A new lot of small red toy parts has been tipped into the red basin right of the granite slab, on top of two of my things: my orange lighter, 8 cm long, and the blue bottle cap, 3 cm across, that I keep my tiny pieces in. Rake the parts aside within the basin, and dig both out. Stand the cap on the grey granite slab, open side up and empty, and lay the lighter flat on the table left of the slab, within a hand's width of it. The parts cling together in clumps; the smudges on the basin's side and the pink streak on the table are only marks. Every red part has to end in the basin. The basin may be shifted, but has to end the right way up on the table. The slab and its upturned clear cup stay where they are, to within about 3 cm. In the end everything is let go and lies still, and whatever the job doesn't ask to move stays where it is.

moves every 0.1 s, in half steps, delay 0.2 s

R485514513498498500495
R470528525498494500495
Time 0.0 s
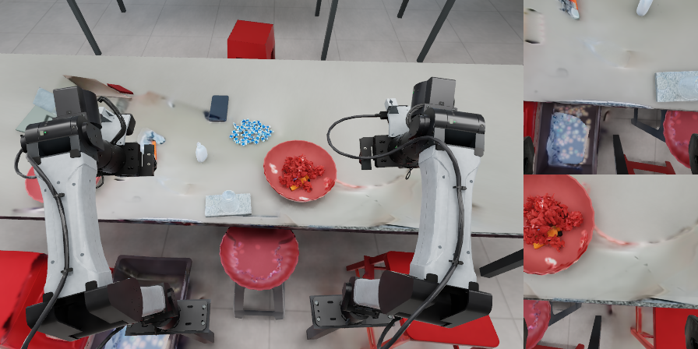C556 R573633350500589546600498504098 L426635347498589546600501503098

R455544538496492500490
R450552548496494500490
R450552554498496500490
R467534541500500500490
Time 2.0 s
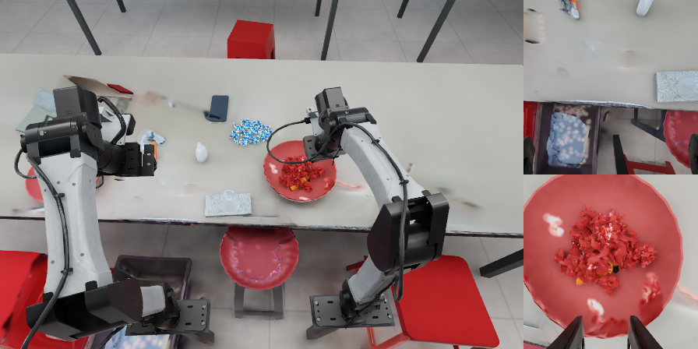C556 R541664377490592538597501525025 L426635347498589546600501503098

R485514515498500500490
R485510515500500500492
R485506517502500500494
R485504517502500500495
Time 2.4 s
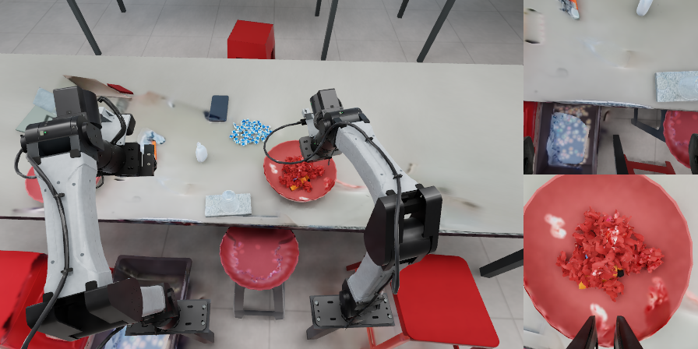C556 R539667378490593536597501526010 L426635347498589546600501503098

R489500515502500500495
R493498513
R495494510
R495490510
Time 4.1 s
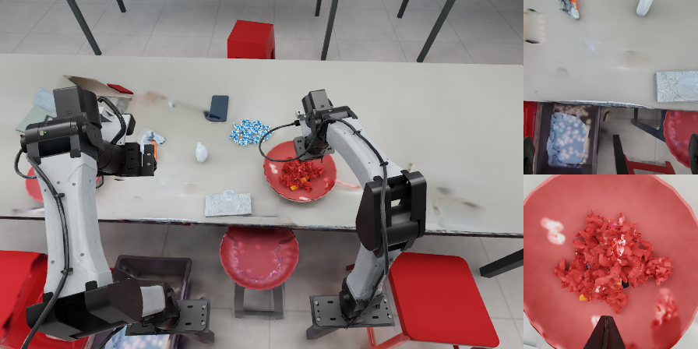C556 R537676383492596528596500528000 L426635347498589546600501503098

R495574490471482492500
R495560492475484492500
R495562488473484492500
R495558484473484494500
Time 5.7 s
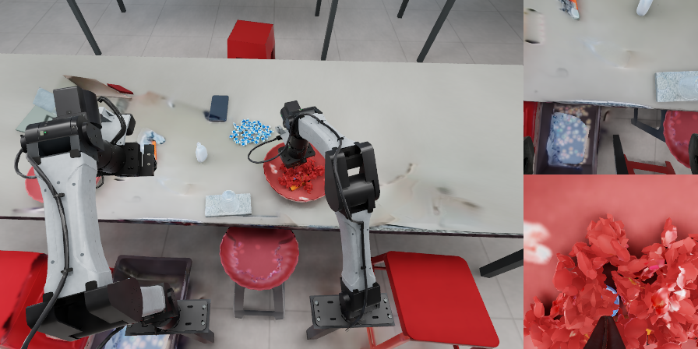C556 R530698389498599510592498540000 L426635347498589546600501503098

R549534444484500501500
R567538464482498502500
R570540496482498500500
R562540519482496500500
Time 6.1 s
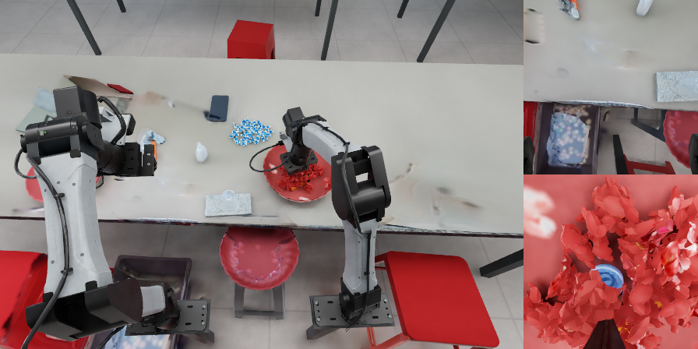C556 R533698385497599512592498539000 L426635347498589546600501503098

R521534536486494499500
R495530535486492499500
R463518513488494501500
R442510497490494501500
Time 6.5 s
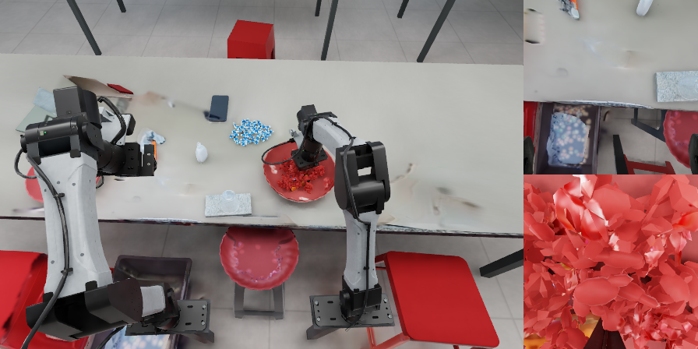C556 R540703393498600508593499537000 L426635347498589546600501503098

R429508464490496501500
R425510446492498501500
R446512428492500501500
R467506414492502501500
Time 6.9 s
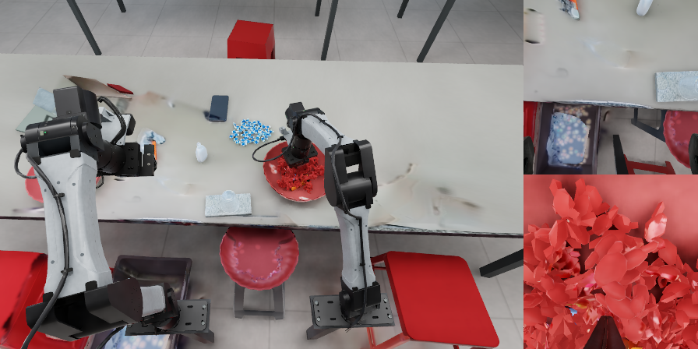C556 R529704393497600507591499541000 L426635347498589546600501503098

R495488418496504502500
R512474431502504504500
R538472453504504506500
R559480461
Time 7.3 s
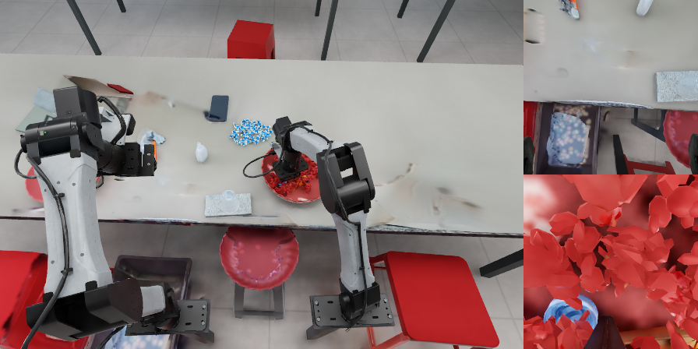C556 R527707381499600503591499541000 L426635347498589546600501503098

R573488486
R585492505
R575490528
R561490539498492502500
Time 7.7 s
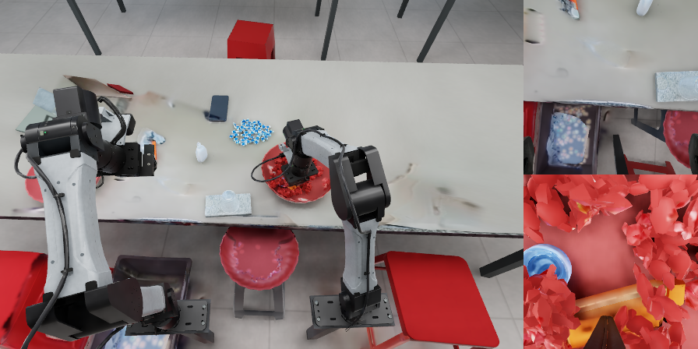C556 R536706379499600505593500537000 L426635347498589546600501503098

R535492553496490502500
R518506553492490503500
R495516537488492501500
R480516526486494501500
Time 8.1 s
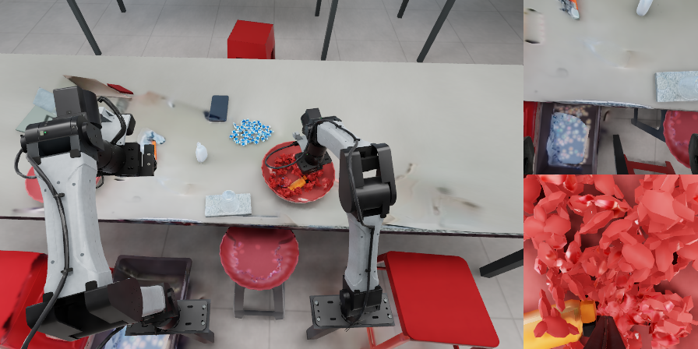C556 R544703392498599510593498537000 L426635347498589546600501503098

R459516510486494501500
R444518497486496501500
R426518474486496503500
R418520461486498503500
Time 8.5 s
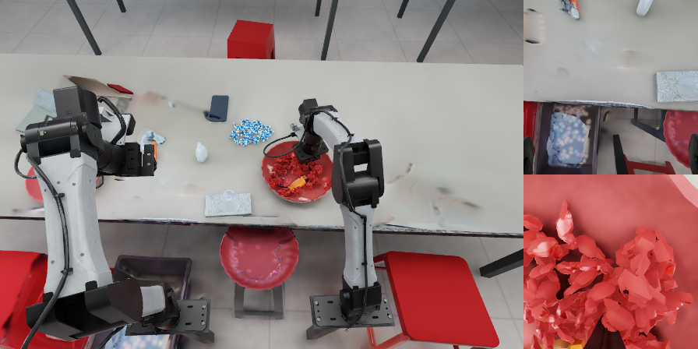C556 R540702399498600509592498539000 L426635347498589546600501503098

R427522438486500501500
R438520427486504501500
R472496432486504501500
R499470446488504501500
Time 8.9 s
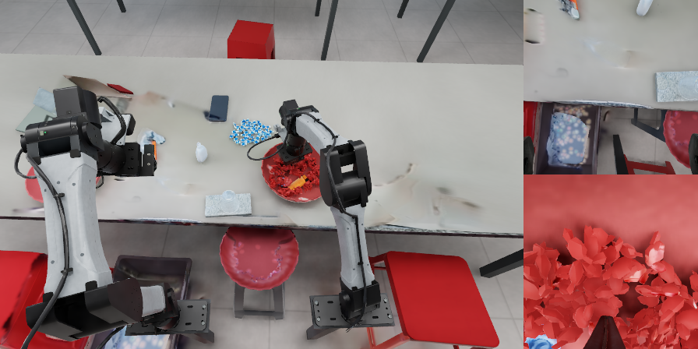C556 R526703395498600509591498542000 L426635347498589546600501503098

R529436465499496506500
R548410472509488511500
R562402471519478514500
R564406477526470518500
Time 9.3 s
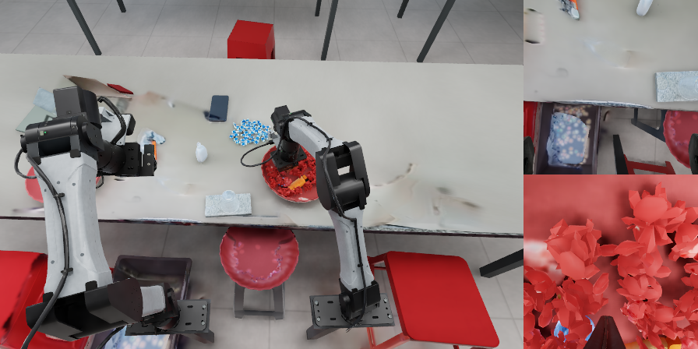C556 R526700389497600506591500543000 L426635347498589546600501503098

R555422481526464518500
R543436486526462518500
R521462488517470513500
R505478488509478509500
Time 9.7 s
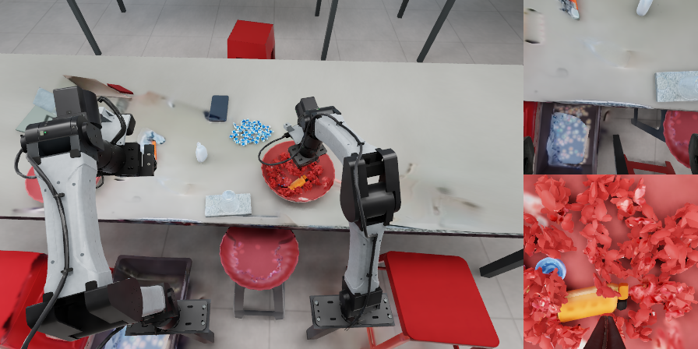C556 R538687387489598518586500552000 L426635347498589546600501503098

R495488490505484508500
R493494487501488506500
R495494486501492506500
R497494484500494504500
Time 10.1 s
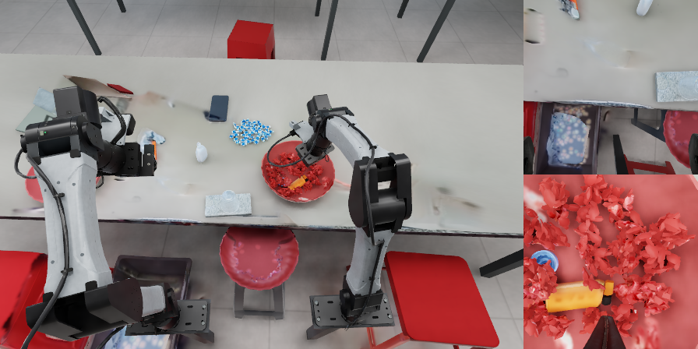C556 R539685388486597521582499557000 L426635347498589546600501503098

R499492486500496504500
R497488492
R498490498
hold
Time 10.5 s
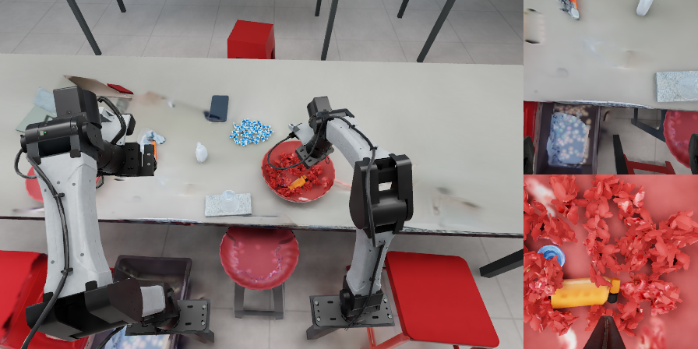C556 R538685386484596521580501560000 L426635347498589546600501503098

R502504498
R502504498
R502504498
hold
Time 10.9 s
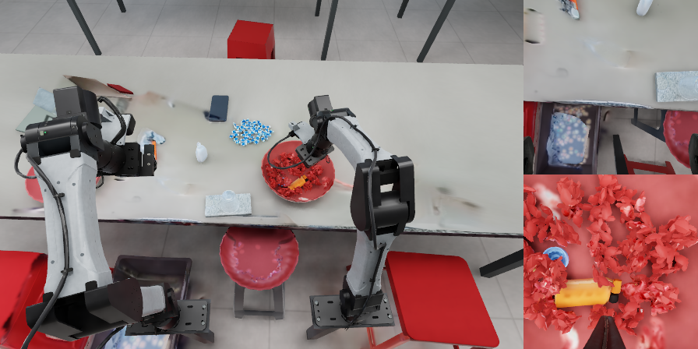C556 R538684386483596521580501560000 L426635347498589546600501503098

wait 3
R500504500500484498514
R498508498500470496507
R498510496498456494500
R496514494498450494500
R496516496496446494506
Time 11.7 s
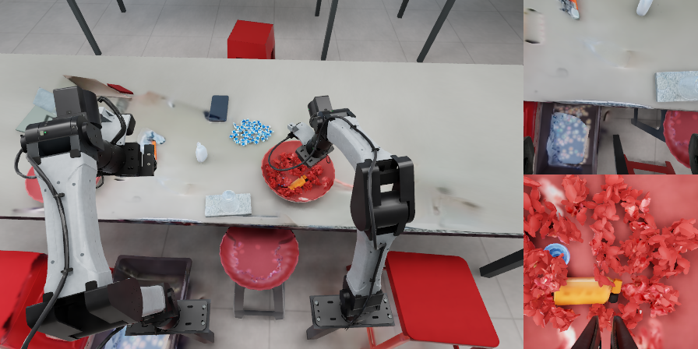C556 R538684385482596520573499568005 L426635347498589546600501503098

R496522496495444492506
R496526496493444493507
R496526494493442493500
R494524495494442495506
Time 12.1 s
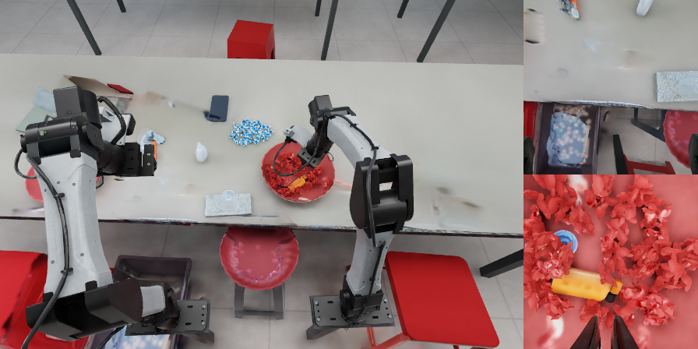C556 R537685385481597516554496584012 L426635347498589546600501503098

R496524494494442495500
R495524492493442493505
R495524490491444493500
R495526488491444493506
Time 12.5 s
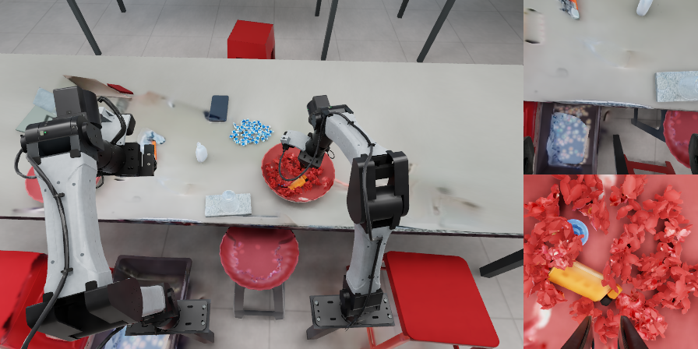C556 R536686385481598511529495596019 L426635347498589546600501503098

R495526488491442493500
R495526486491442493506
R495526486491442493500
R495526484491442493505
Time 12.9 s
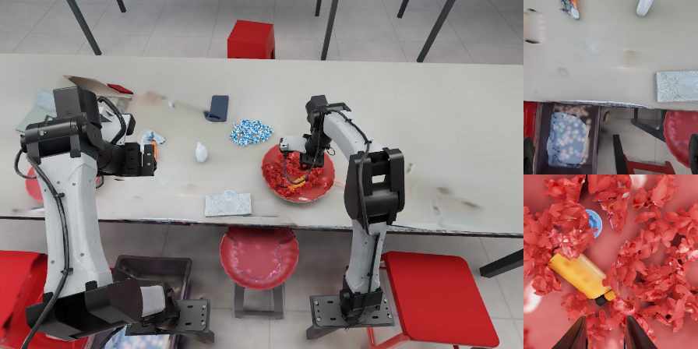C556 R536688385482598506503494600026 L426635347498589546600501503098

R493528485489442491500
R493528485489440491505
R495530484489440489500
R498530482489442487506
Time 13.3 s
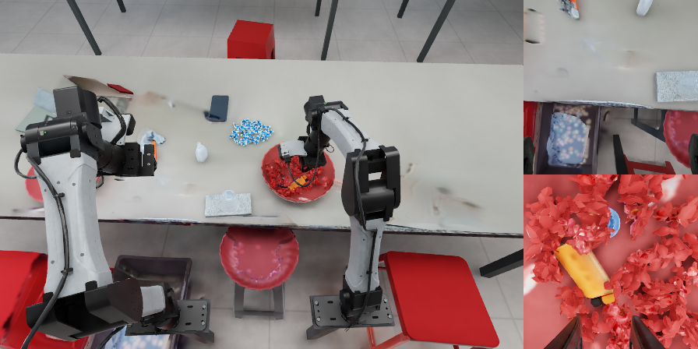C556 R535689385483599502477494597032 L426635347498589546600501503098

R500528482489442487500
R500532482489444487505
R502534482489444487500
R502542482489460489500
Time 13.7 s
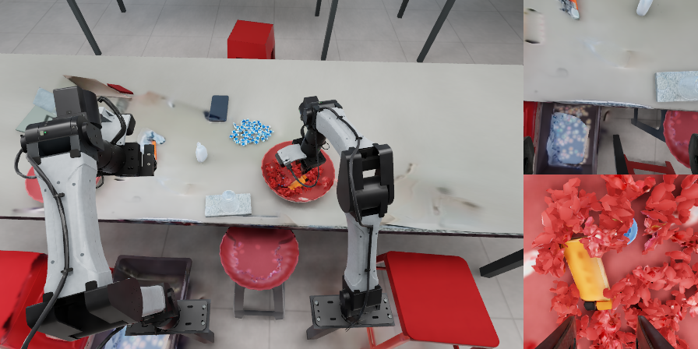C556 R533691385487599498452495587039 L426635347498589546600501503098

R505544484489474491500
R505544486489486493500
R505546484489492493500
R503548484487494493500
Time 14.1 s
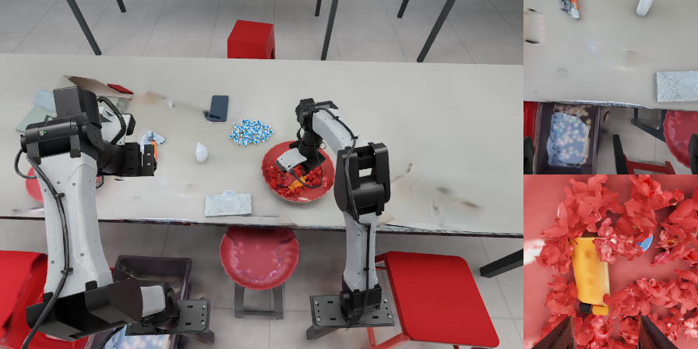C556 R533693384489599497439496579040 L426635347498589546600501503098

R503550486487496493500
R501548488490496495500
R503544486490496495500
R503538484490498495500
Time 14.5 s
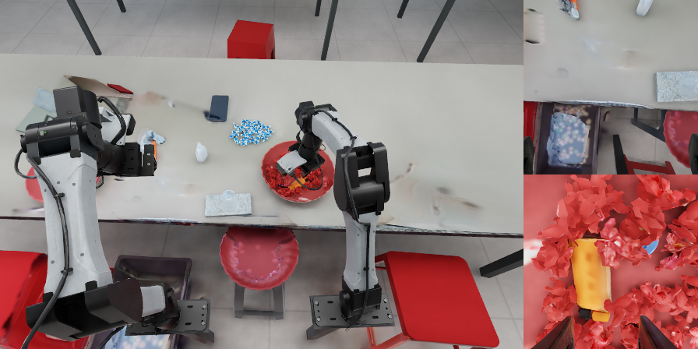C556 R533696384490599497438496579040 L426635347498589546600501503098

R503532486490498495500
R503530486488498495500
R503528486488498495500
R503528484487498493500
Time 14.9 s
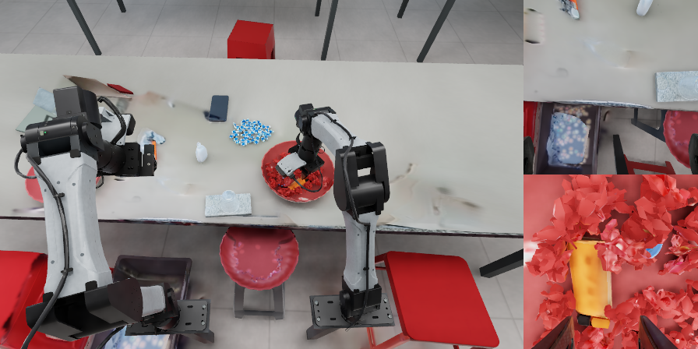C556 R533698384490599497438496578040 L426635347498589546600501503098

R503522486490498495500
R501512488494498497500
R501500492
R502498496
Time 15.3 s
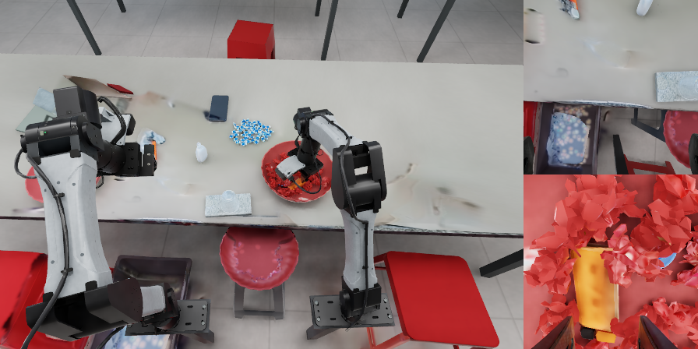C556 R533701383492599493438500578040 L426635347498589546600501503098

R502498496
hold
hold
hold
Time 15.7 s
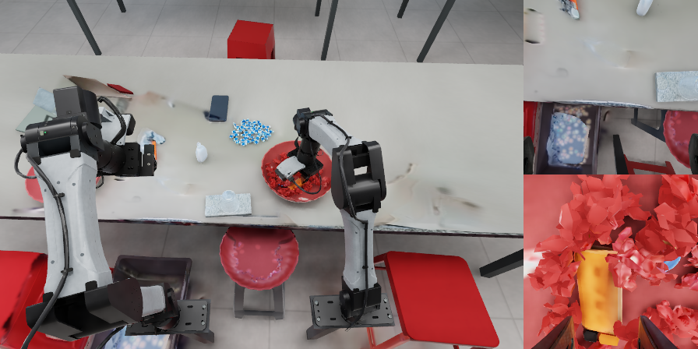C556 R533701382492599492437501578040 L426635347498589546600501503098

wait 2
R500508498
R500518496
R499528494
R501534494
R500530502
R497524514506502501500
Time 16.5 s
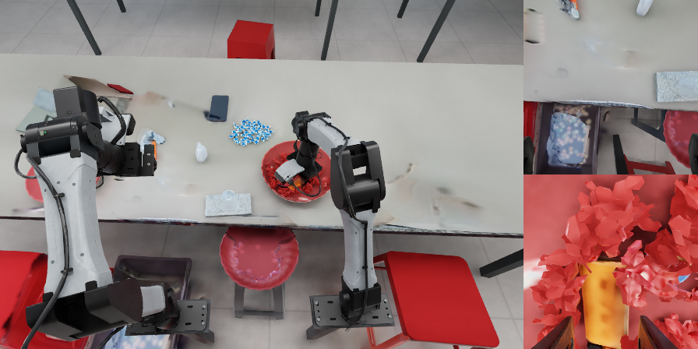C556 R533705379493599489437504577040 L426635347498589546600501503098

R497522516506502501500
R497524514506502501500
R497528512
R497520510502502502505
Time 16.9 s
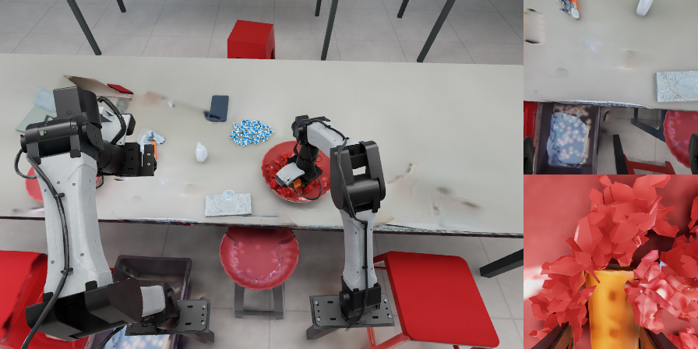C556 R533707380493599490437503577040 L426635347498589546600501503098

R497510510502502502505
R497508508
R497506510
R497506510
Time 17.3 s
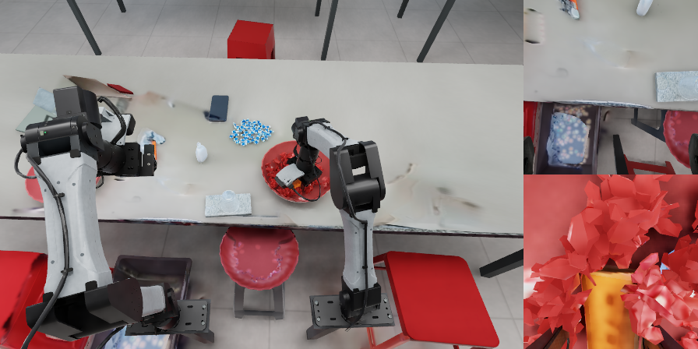C556 R534708380493599491436503577045 L426635347498589546600501503098

R497506510
R497508510
R497506510
R497506510
R497506508
R497502508
R497498508
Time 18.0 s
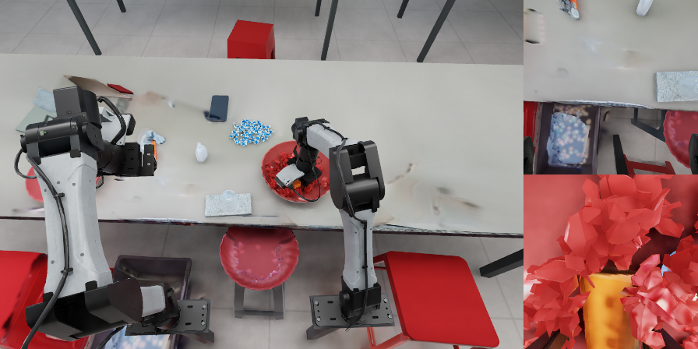C556 R533709380493599491436503577045 L426635347498589546600501503098

R498498504
hold
hold
hold
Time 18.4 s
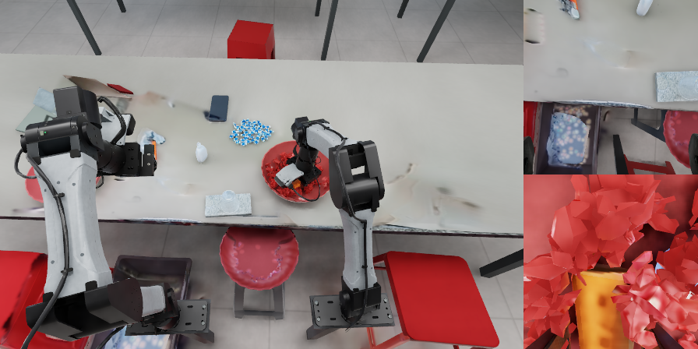C556 R533709381493599492437502577045 L426635347498589546600501503098

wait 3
R500498498500500500495
R502498498500500500495
R502498498500500500490
R502498498500500500490
R500498498500500500490
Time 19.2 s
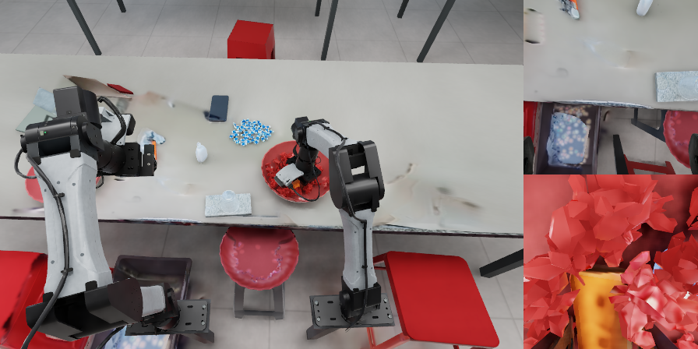C556 R533709381492599492437501578037 L426635347498589546600501503098

R500498498500500500490
R500500498500500500490
R502500498500500500495
R502500498500500500495
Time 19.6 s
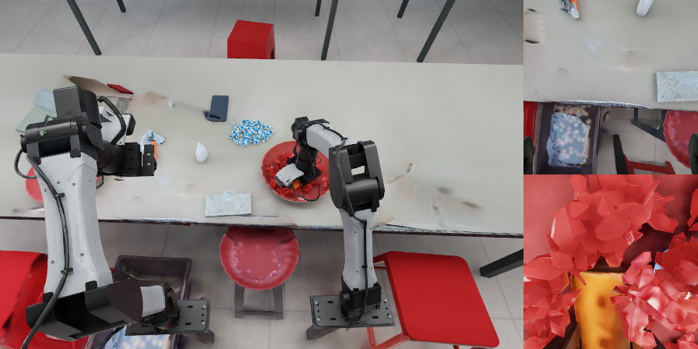C556 R533709381492599492437501578031 L426635347498589546600501503098

R500500498500500500495
R500500498500500500505
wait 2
R510490505
R519482512
R519464514
R521446516
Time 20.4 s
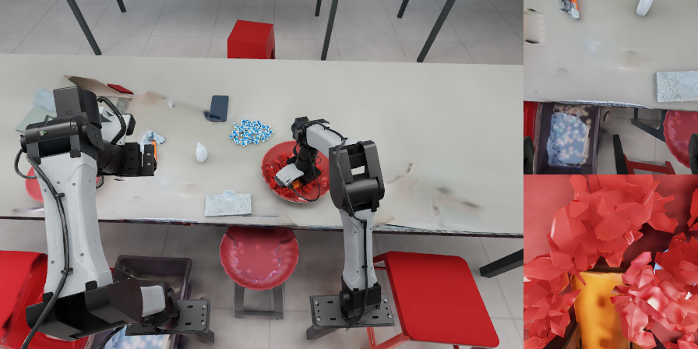C556 R533709381492599492437501578031 L426635347498589546600501503098

R517420513
R512398503
R510394495
R509396489496496496500
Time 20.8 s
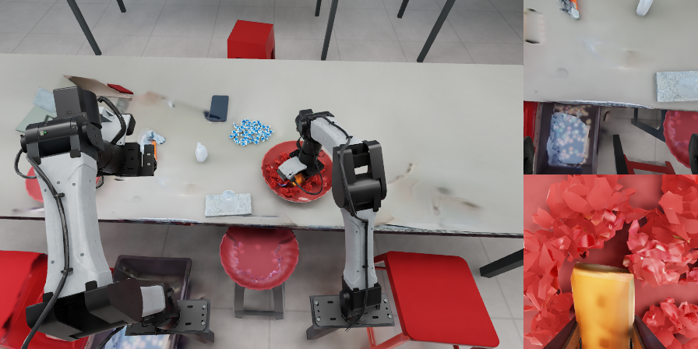C556 R535700384491599493438500578031 L426635347498589546600501503098

R511426483496496496500
R511450483496496496500
R511470483496496496500
R509474491
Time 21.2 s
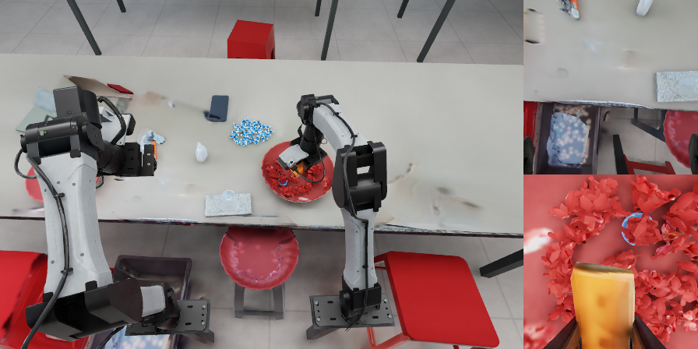C556 R535691385491599492438501578031 L426635347498589546600501503098

R508476497
R506476501
R506480501
R506484501
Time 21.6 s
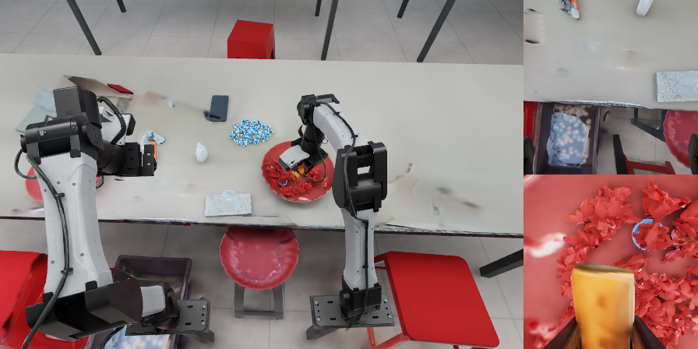C556 R535689383492599490437502578031 L426635347498589546600501503098

R506490499
R504492502
R502496502
hold
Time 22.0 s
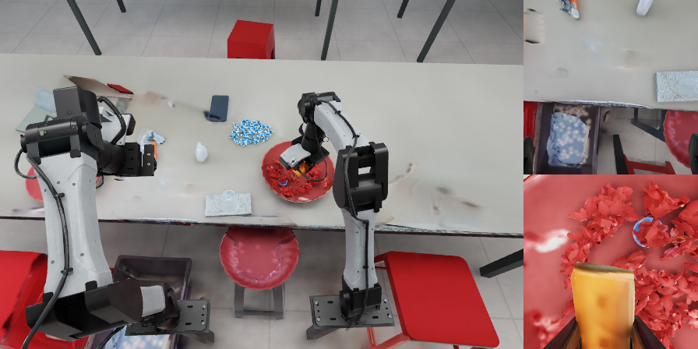C556 R536688383493599491436502577031 L426635347498589546600501503098

hold
hold
R480498502500506504508 L478500498
R462496501500514504500 L456500498
R434494502499522508500 L444500497
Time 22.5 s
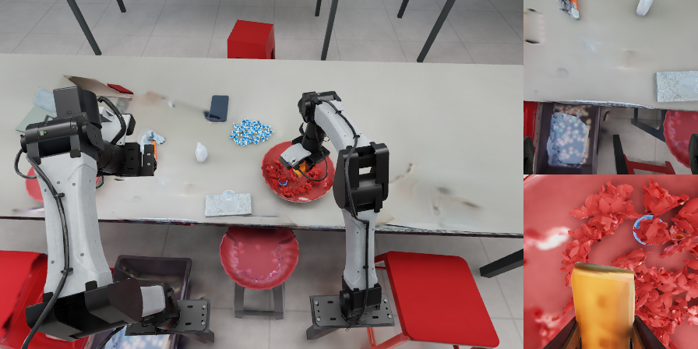C556 R536687383493599491437502577031 L425635347498589546600501503098

R410492500499530510500 L450498500
R405496496495530512500 L466494501502510498500
R403504494493534513500 L486492501502510498500
R403508496491538513500 L500494502502510498500
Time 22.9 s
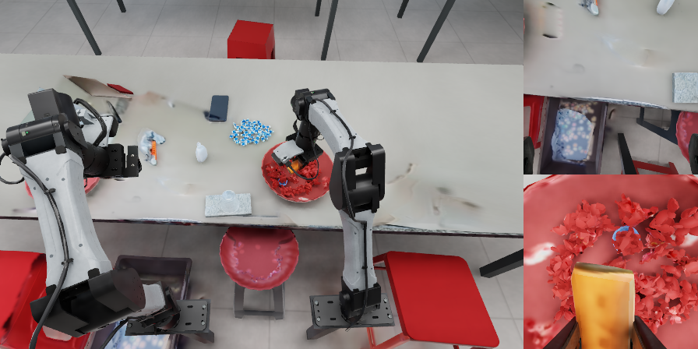C556 R527684384490599495444498583031 L415636346495589545600502507098

R399514496489540513500 L508494501502508498500
R393520497487540515500 L508494501502506498500
R391528495485540513500 L506494501
R393532497483542513500 L506494501
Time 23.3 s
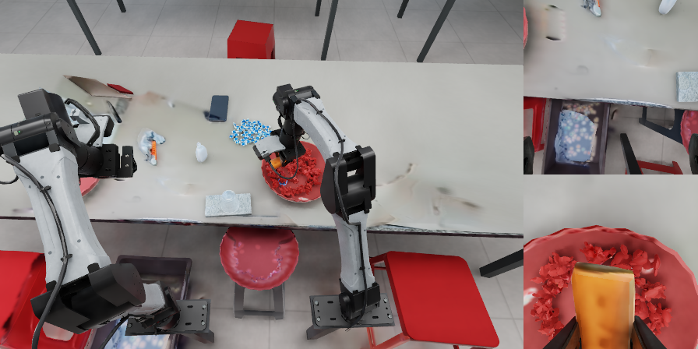C556 R513679384484599499457493590031 L414636346496589545600502505098

R394530499485542515500 L506496501
R393528497487542515500 L504498500
R394526499489540515500
R390526505494540519500
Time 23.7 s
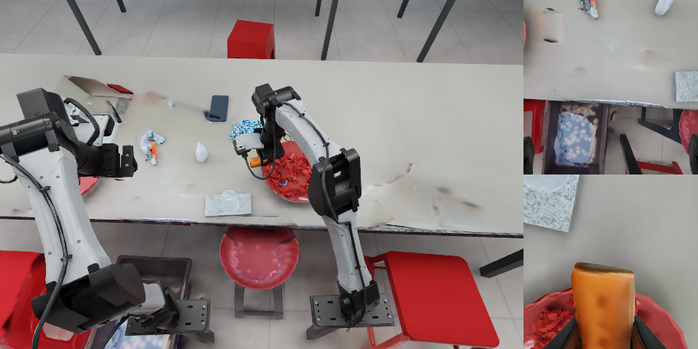C556 R499678383478598500473494596031 L415635346498589546600501503098

R386528508496540522500
R394530507496538522500
R393528511496538524500
R389530511496538524500
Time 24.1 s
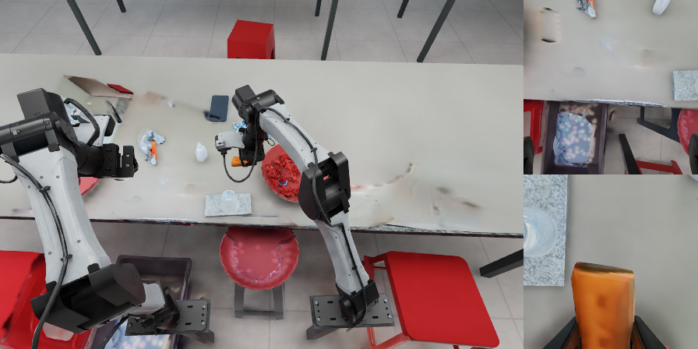C556 R485677382472596505490491599031 L415635346498589546600501502098

R395530513498536524500
R389530511498536526500
R385528514498536528500
R397532515498534526500
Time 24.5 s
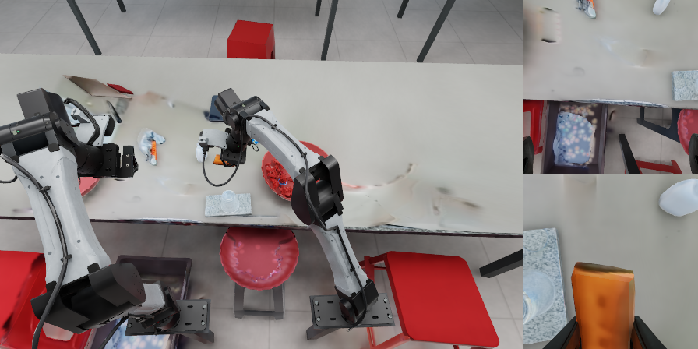C556 R472675381464592512506490599031 L415635346498589546600501502098

R396542505496534522500
R395548497494536521500
R409552496493532517500
R418566479491526509500
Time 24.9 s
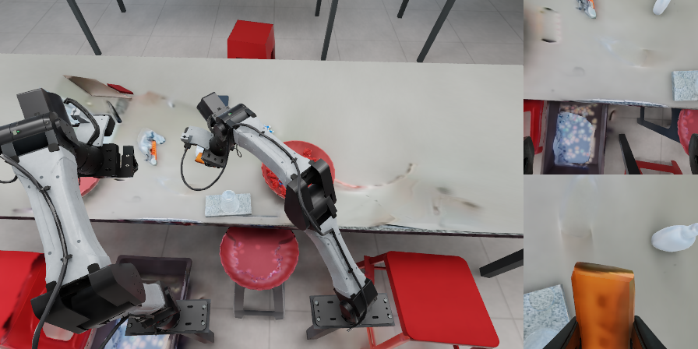C556 R460674380456588518521491597031 L415635346498589546600501502098

R427576468488524503500
R433582462486522499500
R436590453486520495500
R441596447485518491500
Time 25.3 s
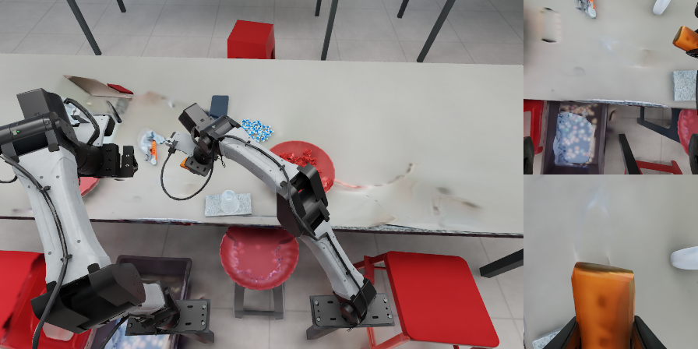C556 R450677373456588519531495595031 L415635346498589546600501503098

R450594452487518489500
R463604463487516487500
R474610476489514487500
R481592492493512491500
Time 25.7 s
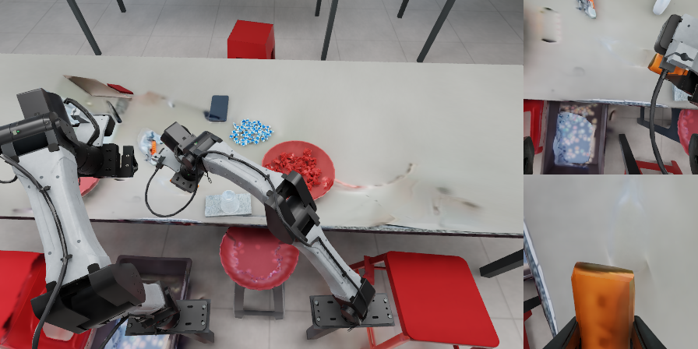C556 R443686363461591515536500593031 L415635346498589546600501503098

R488588499495508492500
R490584505495506492500
R490588505495506492500
R490586505496504494500
